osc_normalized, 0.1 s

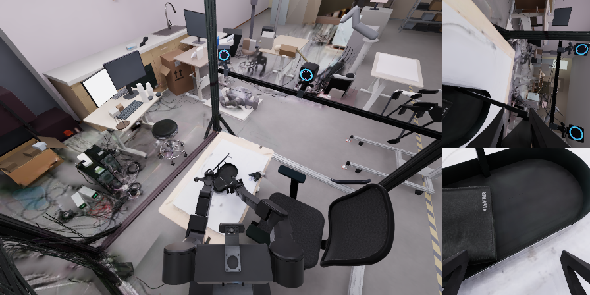R 594 -28 38, 70 37 -61, 46 -89 -1, 99. L 614 134 195, 96 3 -30, 30 1 96, 25. Camera -102 25 1276, 66 2 -75, 0 -100 -2

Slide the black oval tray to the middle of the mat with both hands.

[-0.025, -0.024, 0.001, 0.000, 0.001, 0.025, -0.98, -0.044, -0.024, 0.000, 0.004, 0.007, 0.023, 1.00]
